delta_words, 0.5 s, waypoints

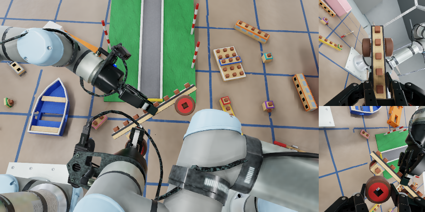R -48 559 129, 5 85 52, 24 -51 82, 52. L -10 593 242, 83 25 -50, -6 -85 -52, 32. Camera 900, 1 92 39, 100 -1 0

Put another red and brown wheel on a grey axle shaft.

R left 8 down 3 away 9 cw 1 close 40 L right 0 close 32
